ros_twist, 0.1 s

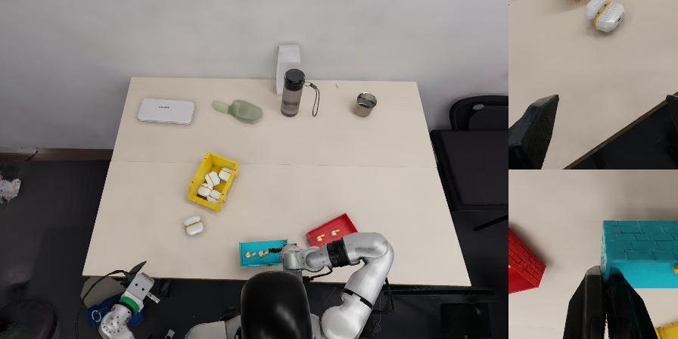R 208 -74 62, 25 -3 -97, 0 100 -4, 3. L 175 315 73, 75 -40 -53, -58 -78 -22, 82. Camera 49 33 998, 43 -2 -90, -6 -100 -1

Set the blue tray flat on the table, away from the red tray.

right_twist: {linear: {x: -0.082, y: 0.121, z: -0.045}, angular: {x: 0.03, y: -0.02, z: -0.25}}
right_gripper: {position: 0.000}
left_twist: {linear: {x: 0.000, y: 0.000, z: 0.000}, angular: {x: 0.00, y: 0.00, z: 0.00}}
left_gripper: {position: 0.082}
